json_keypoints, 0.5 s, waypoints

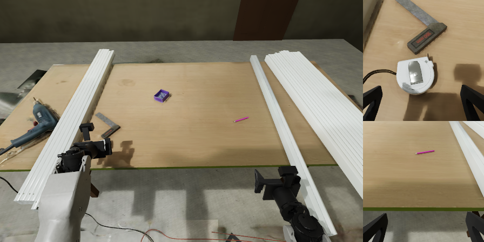R 448 -248 113, 94 0 -34, 1 -100 3, 89. L 588 417 80, 74 9 -66, 13 -99 1, 89. Base. Camera 157 62 714, 67 1 -75, 0 -100 -1
{"right": {"points": [335.3, -247.2, 153.7, 447.7, -192.9, 111.2, 448.6, -302.2, 114.6]}, "left": {"points": [499.1, 406.3, 159.3, 595.4, 362.8, 80.5, 581.3, 470.9, 79.1]}, "base": [0.0, 0.0, 0.000]}

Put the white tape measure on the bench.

{"left": {"points": [511.3, 416.7, 158.3, 606.2, 373.4, 77.8, 592.4, 481.5, 77.1]}, "base": [-0.1, 0.1, 0.000]}
